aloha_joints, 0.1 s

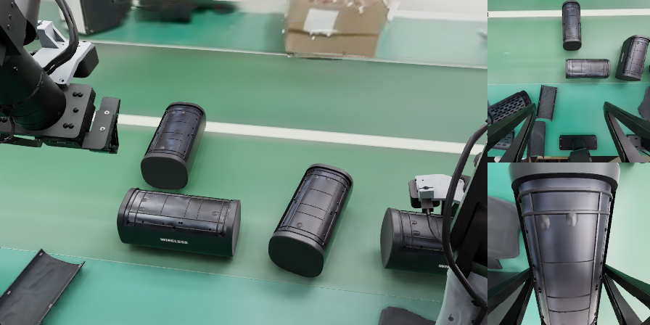R joints -24 124 108 -77 -9 -114, 385 -322 87, 2 16 -99, 100 -1 1, 96. L joints 13 76 97 -83 5 11, 273 225 307, 48 1 -88, 1 -100 -1, 98. Camera -138 -52 647, 76 11 -64, 14 -99 0
[0.219, 1.326, 1.692, -1.451, 0.092, 0.188, 1.00, -0.411, 2.172, 1.890, -1.340, -0.156, -1.986, 0.98]

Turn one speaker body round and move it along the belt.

[0.219, 1.326, 1.692, -1.451, 0.092, 0.188, 1.00, -0.412, 2.211, 1.894, -1.335, -0.155, -1.993, 0.60]
